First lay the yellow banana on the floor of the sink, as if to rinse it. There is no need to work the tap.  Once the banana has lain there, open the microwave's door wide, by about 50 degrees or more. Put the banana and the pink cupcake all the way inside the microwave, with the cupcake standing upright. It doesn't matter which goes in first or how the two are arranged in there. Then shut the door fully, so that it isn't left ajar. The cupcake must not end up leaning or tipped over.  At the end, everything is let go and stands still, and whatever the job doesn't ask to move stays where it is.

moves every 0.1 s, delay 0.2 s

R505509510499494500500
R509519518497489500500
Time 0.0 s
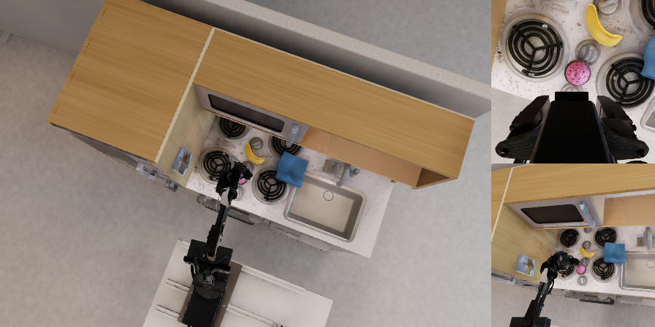C580 R489806295500599511400500504050

R515532529495485499495
R519540536493481499495
R520541532492482500495
R520538526493485500500
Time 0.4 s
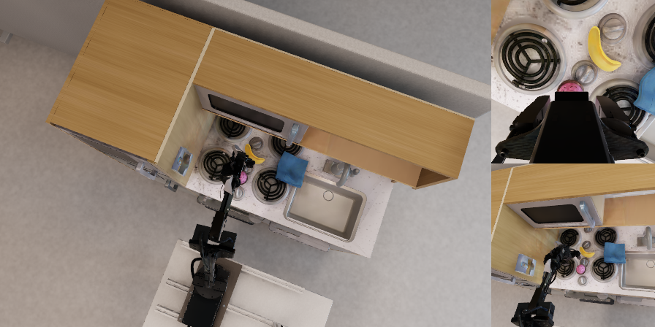C580 R492813306500600510402501483048

R517530519494489500500
R513523513495492499500
R509514504496496499500
R506508498
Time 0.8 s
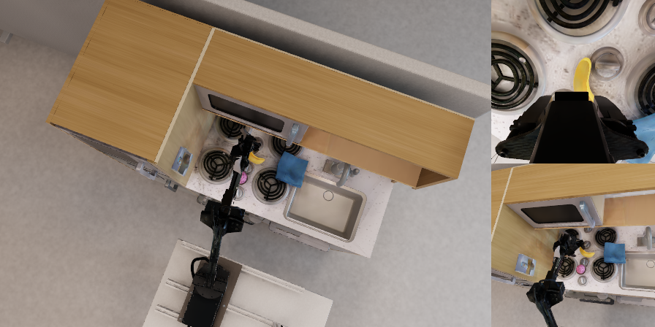C580 R498824318499600503408500461044

R505503496
R505502496
R505502495
R505502495
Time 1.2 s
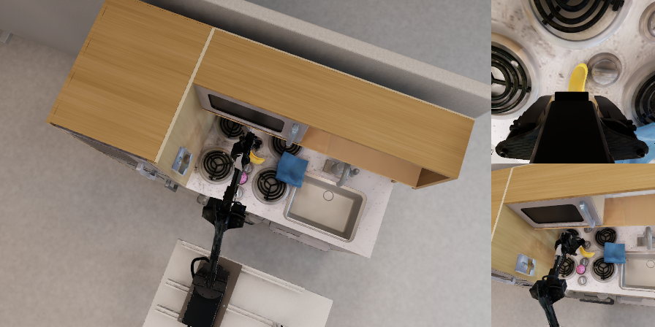C580 R498826319499600502409500459044

R503502497
R502502497
hold
hold
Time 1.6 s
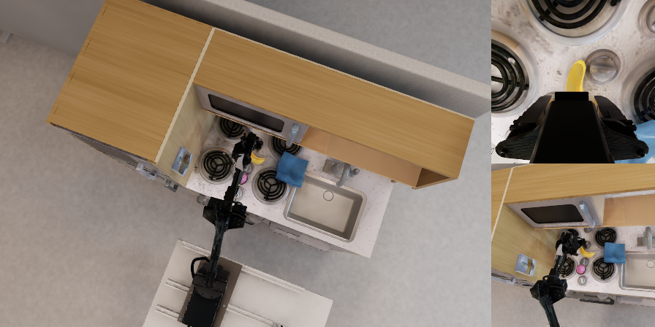C580 R499827319499600501409500460044

hold
R500509500
R500517500
R500520500
R500517502
R500512502
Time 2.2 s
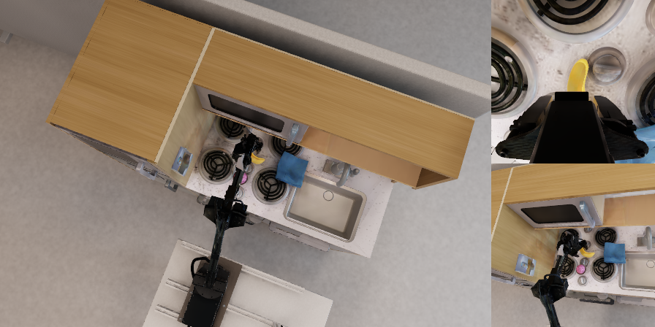C580 R499830318499600499409498460044

R500509502
R501509502
R500509502
R500509502
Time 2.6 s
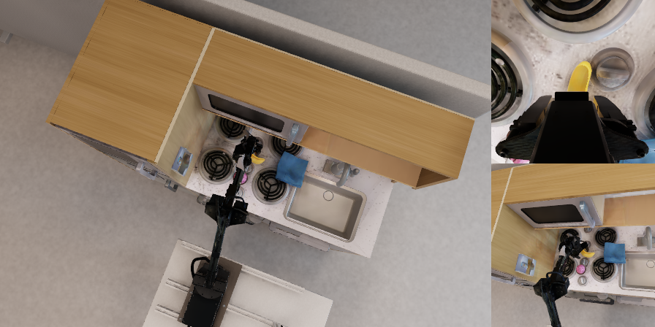C580 R499835317499600498409498460044

R501508503
R501507503
R501503503502500500460
R501501504503500500460
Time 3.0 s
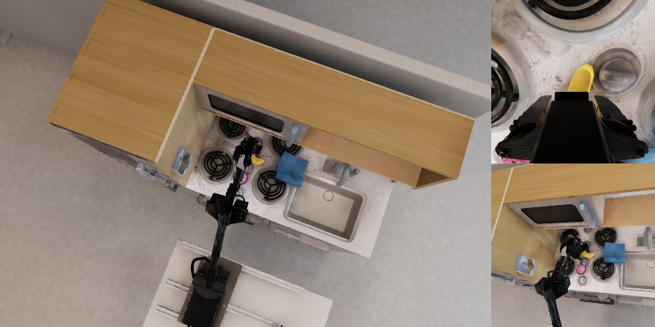C580 R499838317498600497409497460044

R500500503502501500471
R499500503502501500476
R499500503502500500477
R498500503502500500477
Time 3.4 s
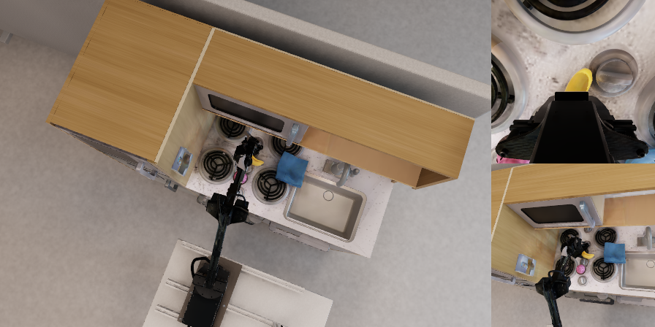C580 R500839317499600499409498459024

R499500502
R500500502
hold
hold
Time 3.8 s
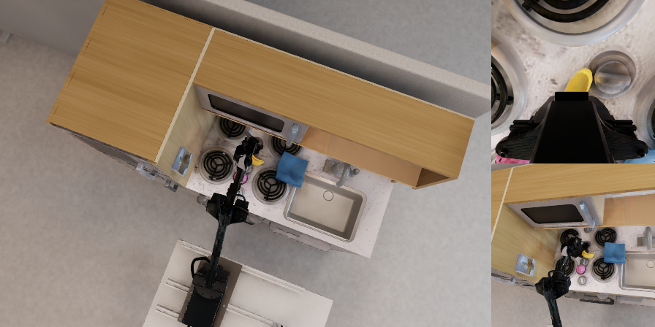C580 R500839318499600500409499459024

hold
R500487498
R500474495
R509460486500503500490
R516450478500507500490
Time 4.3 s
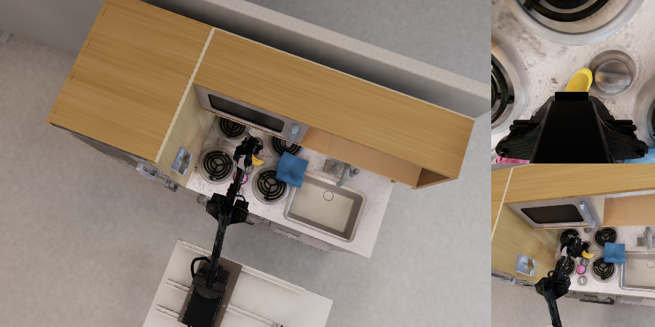C580 R500837318500600501409500459024

R531462466499513500490
R542475459500517500490
R550487457499519501490
R554492459500518500490
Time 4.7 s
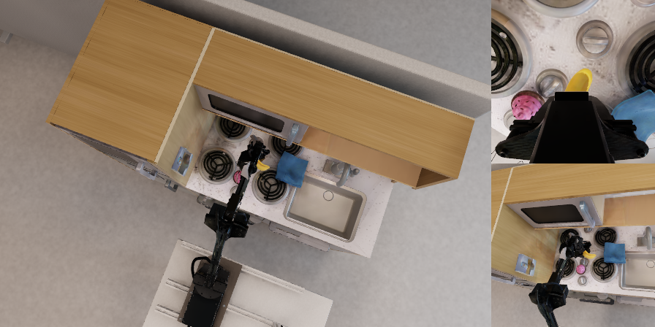C580 R505823311500600502406501465024

R556497462500516500490
R557501464500514500490
R558503467500513500490
R558505467500512500490
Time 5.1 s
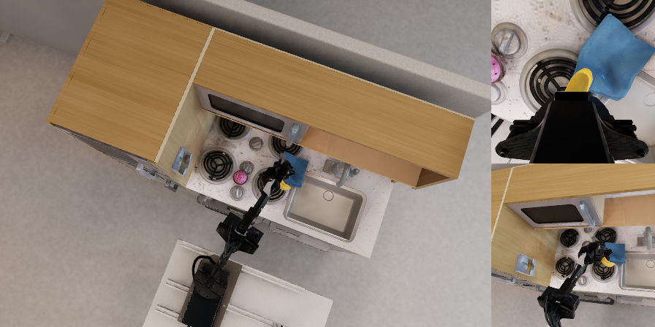C580 R526821294499600500401499489024

R558508466499511501490
R556510465499511502490
R547525469499510501490
R536538474498509502490
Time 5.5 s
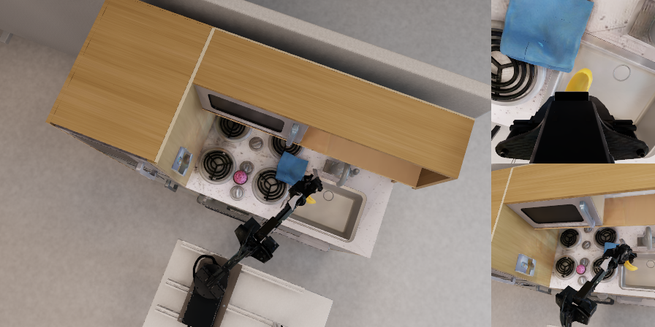C580 R548823283501600502400501502024

R519549483498505503490
R508554491
R501550496
R499544498
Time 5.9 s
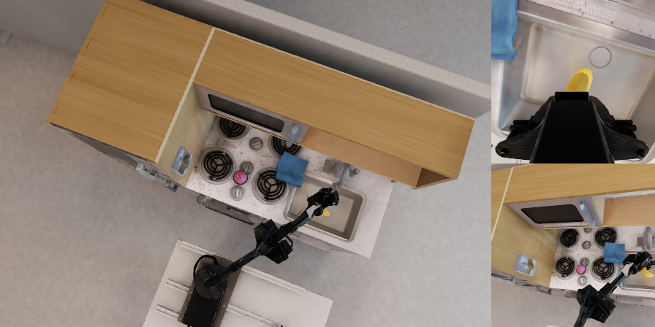C580 R560837275500600501401500512024

R500532498
R500523498
R501512499
R501504499
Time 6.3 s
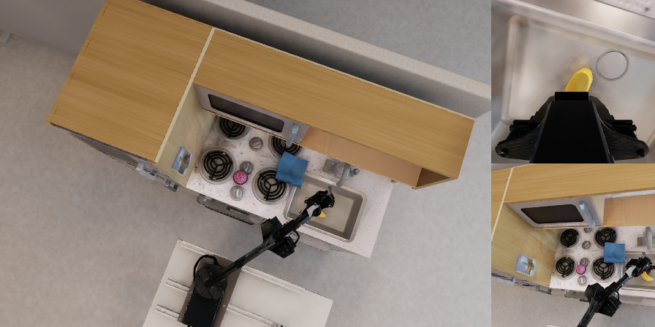C580 R560853275499600500401499512024

hold
hold
R502499499
R502499499
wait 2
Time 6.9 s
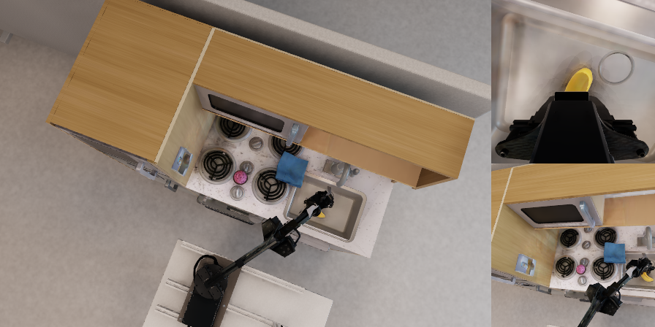C580 R560855275498600500401499512024

hold
R500500500500500500519
R500500500500500500519
R500500500500500500515
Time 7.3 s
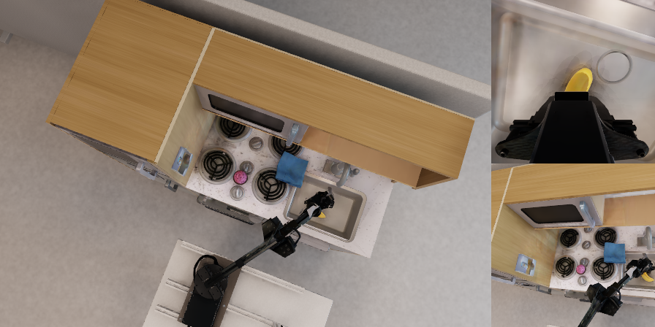C580 R560855274499600500401499512025

hold
hold
hold
hold
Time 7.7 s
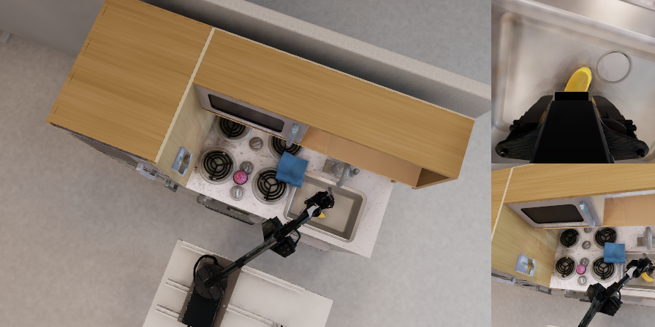C580 R560855274499600500401499512041

R499487500
R498475499
R497456498
R496444498
R492439500502501499500
R489438502505502499500
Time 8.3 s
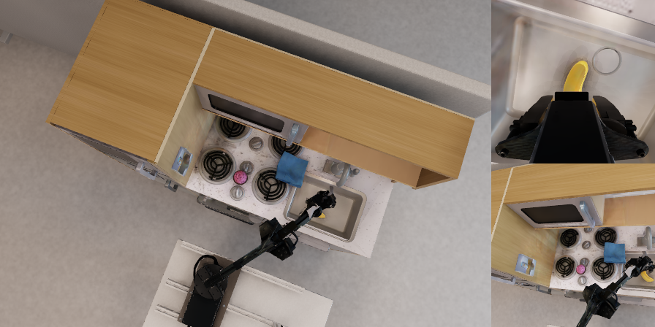C580 R560844274500600501401500512041

R482440506509504498500
R477441509511505497500
R473443512513505496500
R472444516515505495500
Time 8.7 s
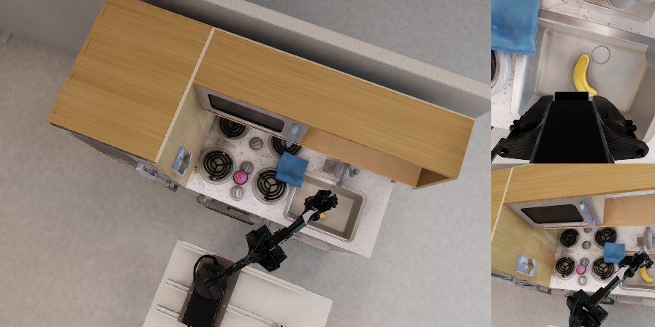C580 R556821275501600510401500517041

R470444518516505495500
R470445517516505495500
R470445516515504495500
R470445516515504495500
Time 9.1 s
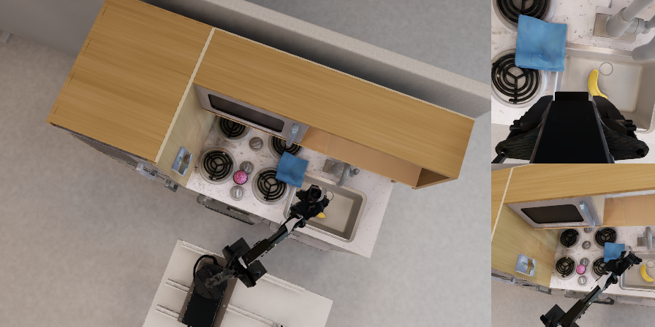C580 R546800279508595530404500526041

R469446519516504495500
R469446521517504495500
R471449528517502494500
R472452533516500494500
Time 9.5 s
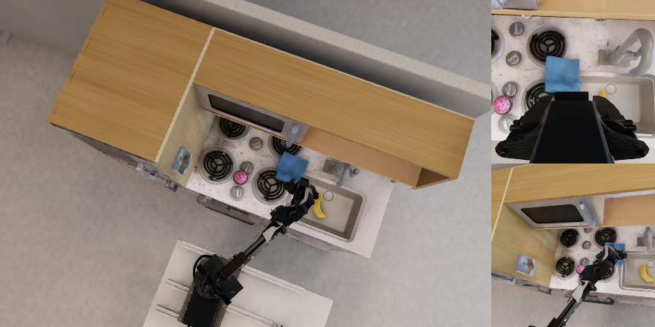C580 R536778286518586548406500535041

R474458540516498494500
R477460545516498493500
R486476542510498495500
R494490540505496496500
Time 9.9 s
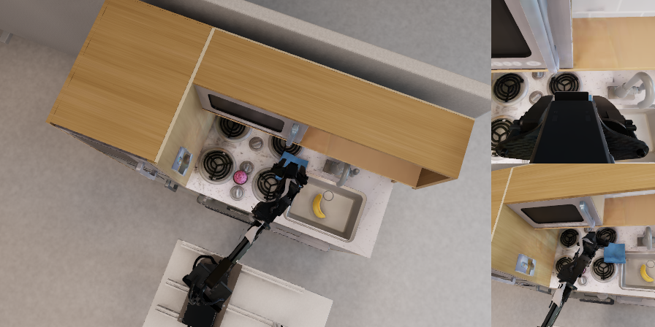C580 R528761298526571566408498539041

R501502532
R503507525
R500505514
R497504506
